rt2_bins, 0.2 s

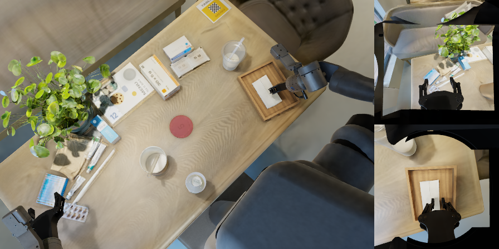R 188 -469 41, 25 -10 -96, -36 -93 1, 25. L 463 325 232, 77 -23 -60, -27 -96 1, 72. Camera 178 48 1066, 16 -18 -97, -75 -66 0

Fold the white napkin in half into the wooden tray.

0 128 128 128 128 128 128 164 128 128 128 128 128 128 0
